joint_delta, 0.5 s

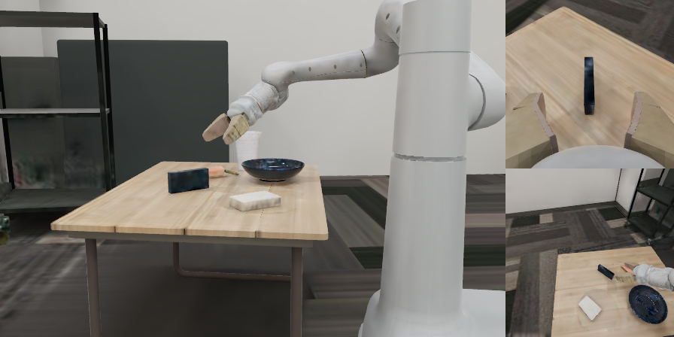R joints -57 52 67 82 1 37 -63, 536 -239 141, 59 57 -57, 69 -72 0, 89. Camera 237 1026 298, 15 -97 -19, -99 -15 0

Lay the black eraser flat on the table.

done
